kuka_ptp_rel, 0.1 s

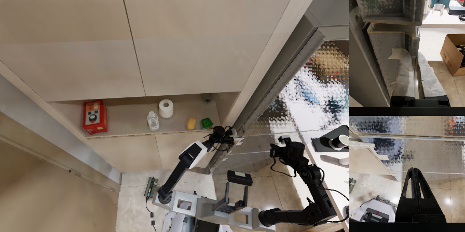R joints 22 82 -96 47 -5 1, 329 -226 393, 73 23 -64, 30 -95 0, 0. L joints -37 119 -78 -35 -35 12, 391 -82 288, 28 -95 -14, -96 -29 -1, 9. Camera -123 249 1311, 50 10 -86, 19 -98 0

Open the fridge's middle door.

L: PTP_REL {A1 -0.76, A2 -0.61, A3 1.30, A4 -0.86, A5 1.13, A6 -0.26}
L: GRIP(0.0)
